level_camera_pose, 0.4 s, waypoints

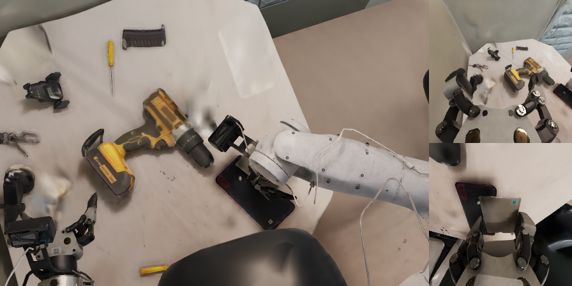R 103 1246 171, -7 100 5, 62 1 78, 67. L -281 1061 83, -16 29 95, 99 -2 17, 120. Camera 1291, 0 99 17, 100 0 0
R526812293493600505562501578067 L430765271484529595599498517120

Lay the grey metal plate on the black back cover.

R523812284493600506565500576057
